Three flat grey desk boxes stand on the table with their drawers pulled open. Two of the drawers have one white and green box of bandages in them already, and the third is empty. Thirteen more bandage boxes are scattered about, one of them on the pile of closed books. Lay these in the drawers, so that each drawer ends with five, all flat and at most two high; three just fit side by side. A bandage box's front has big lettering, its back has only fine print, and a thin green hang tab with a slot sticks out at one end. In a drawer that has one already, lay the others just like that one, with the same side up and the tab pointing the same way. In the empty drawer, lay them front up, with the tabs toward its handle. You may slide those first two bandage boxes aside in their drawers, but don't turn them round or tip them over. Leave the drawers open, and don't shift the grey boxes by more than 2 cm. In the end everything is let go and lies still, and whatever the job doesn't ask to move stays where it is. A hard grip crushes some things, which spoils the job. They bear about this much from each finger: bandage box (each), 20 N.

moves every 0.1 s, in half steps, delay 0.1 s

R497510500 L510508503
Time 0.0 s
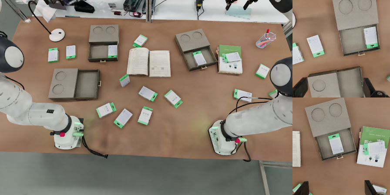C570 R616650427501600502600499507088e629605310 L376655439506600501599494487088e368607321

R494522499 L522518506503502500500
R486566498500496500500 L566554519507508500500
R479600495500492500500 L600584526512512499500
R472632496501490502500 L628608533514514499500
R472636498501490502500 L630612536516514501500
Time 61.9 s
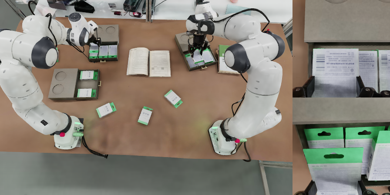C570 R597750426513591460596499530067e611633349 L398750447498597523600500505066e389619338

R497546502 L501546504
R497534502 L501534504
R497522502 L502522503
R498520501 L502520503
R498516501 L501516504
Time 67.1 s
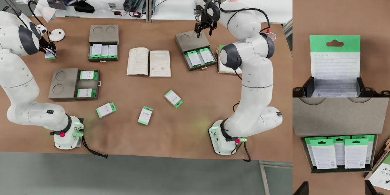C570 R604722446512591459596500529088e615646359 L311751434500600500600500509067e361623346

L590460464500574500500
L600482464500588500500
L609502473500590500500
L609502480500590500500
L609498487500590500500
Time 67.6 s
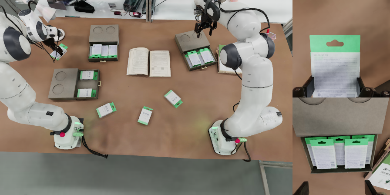C570 R604722446512591459596500529088e615646359 L338746427500600499576499434067e365613334

L606498489500590500500
L610498499500590500500
L611500503502590499500
L613498512502590499500
L613498516500590500500
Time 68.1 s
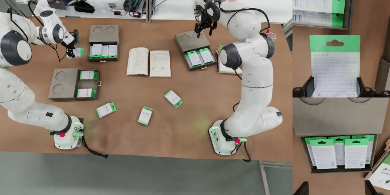C570 R604722446512591459596500529088e615646359 L368746427500600500498500400067e370611331

L614498528500590500500
L616502534500590500500
L616502539500590500500
L616500544498590501500
L619498554498590501500
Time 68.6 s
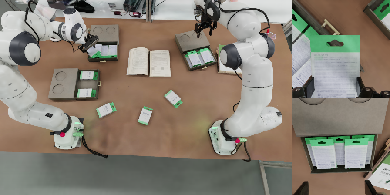C570 R604722446512591459596500529088e615646359 L400746436500600500422500437067e376616338

L618500560498590501500e516548560
L599504554498574501500e510548557
L578506549500558500500
L538508529500534500500
L517510510498512501500
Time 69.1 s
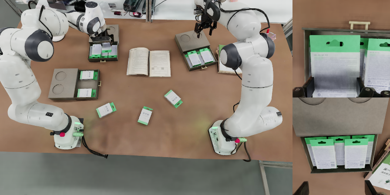C570 R604722446512591459596500529088e615646359 L425747448500600500400501494067e381625349

L498504501
hold
hold
hold
hold
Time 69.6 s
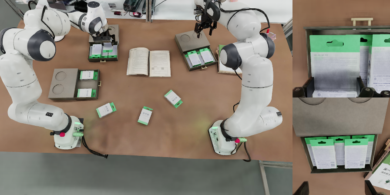C570 R604722446512591459596500529088e615646359 L424748448500600500400499495067e381628351

L500506500
L499512498
L500530500
L498544501
L498546501e490520520
L498536501e486516518
L500520503
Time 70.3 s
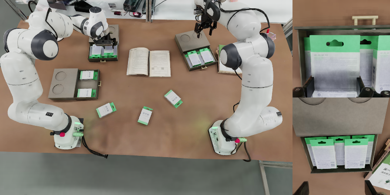C570 R604722446512591459596500529088e615646359 L424758448499600499400499495067e381631354

L500518503
L503514500
L501510502
L498502501502500499512
L498500501502500499512
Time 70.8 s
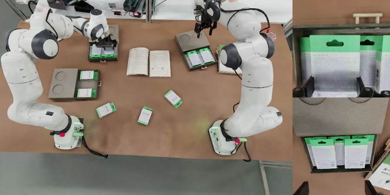C570 R604722446512591459596500529088e615646359 L424761448500600500400500495069e380633355

L500490500500500500509e484496499
L499478498e482492496
L513444488500496500500
L528420474500494500500
L570432439500490500509
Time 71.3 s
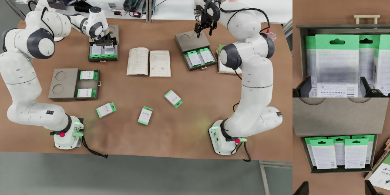C570 R604722446512591459596500529088e615646359 L427751447500600500400500493079e379630352

L593462420498484501509
L609498408500482500507
L608500414500482500500
L605498413500482500500
L607498412500482500500
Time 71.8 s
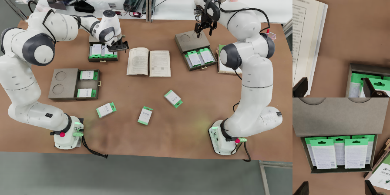C570 R604722446512591459596500529088e615646359 L455746424499600499402499478088e388623343

L607500412502480499500
L605500413502480499500
L606500415500482500500
L607500416500482500500
L607502416500482500500
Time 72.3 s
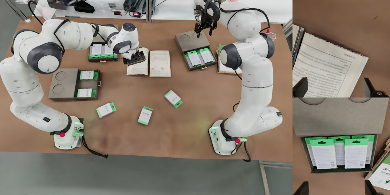C570 R604722446512591459596500529088e615646359 L484746401500600499408500462088e399623338

L607502416500482500500
L607500416498482501500
L610500417498482501500
L610502417501482502500
L610502417501482502500
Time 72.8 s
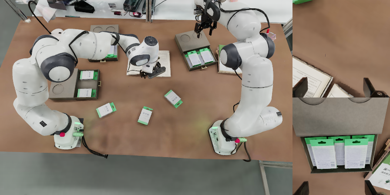C570 R604722446512591459596500529088e615646359 L513746377501600498415500447088e413629333

L609500418501482502500e559546486
L608500421500480500500
L605500423500482500500
L603500424500484500500
L574504448501488502500
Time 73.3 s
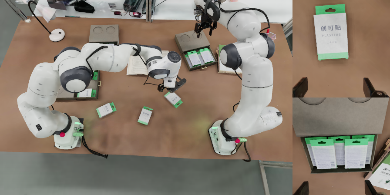C570 R604722446512591459596500529088e615646359 L541746354501600498425500434088e427640329

L544510473501492502500
L513506498
L502500503
hold
hold
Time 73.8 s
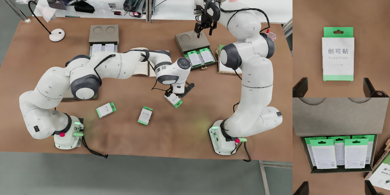C570 R604722446512591459596500529088e615646359 L547747351501600499428500431088e434648325

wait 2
L504508495
L510520490
L518554484
L523580483
L517576490
L509554499
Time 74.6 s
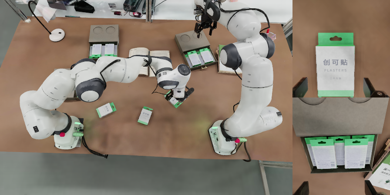C570 R604722446512591459596500529088e615646359 L550762347500600498427499431088e437654325

L502528503
L501526502
L503522500
L504514502
L506504501502500499484
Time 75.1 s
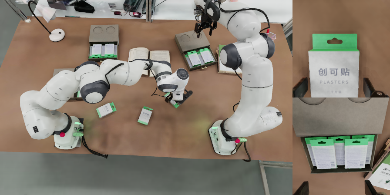C570 R604722446512591459596500529088e615646359 L550768348501600499427499431088e439658325

L504502499500500500484
L502502499500500500487
hold
L500492500
L500482500
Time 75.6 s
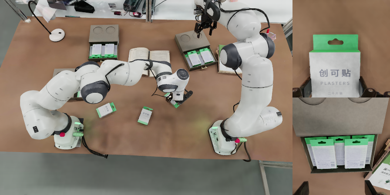C570 R604722446512591459596500529088e615646359 L550767348501600499427500431072e438657325

L496440501
L490410500500498500500
L451402504498492501500
L416420507498488501500
L377462515499484498500
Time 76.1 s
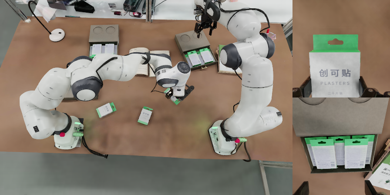C570 R604722446512591459596500529088e615646359 L542748349500600499431499428072e430643324

L363486516498480497500
L353504513499480498500
L359502514499480498500
L361498513500480497500
L359498514500480497500
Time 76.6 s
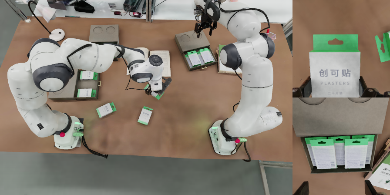C570 R604722446512591459596500529088e615646359 L505746355501600499446500416072e408619322

L359500517499480498500
L362498514499480498500
L363498516499480498500
L360498516502480499500
L361498517502480499500
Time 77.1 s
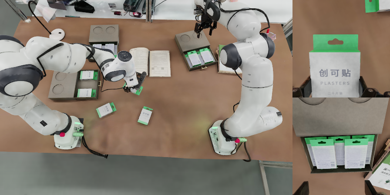C570 R604722446512591459596500529088e615646359 L468746360501600499463499407072e389607311

L361498520500482497500
L363500519499482498500
L361500520499480498500
L363498519502480499500
L363498519502482499500
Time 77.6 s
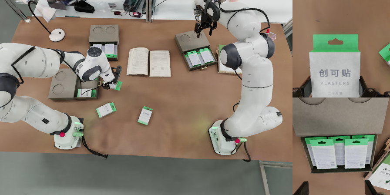C570 R604722446512591459596500529088e615646359 L431746366502600499482500402072e376602297

L363498519502482499500
L362500522500480500500
L364500520500482500500
L368500520500482500500
L408506513500488500500
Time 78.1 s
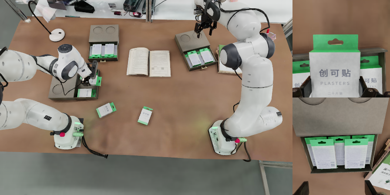C570 R604722446512591459596500529088e615646359 L395746371502600500501500400072e367601288

L441512508501494502500
L481512504
L491506504
hold
hold
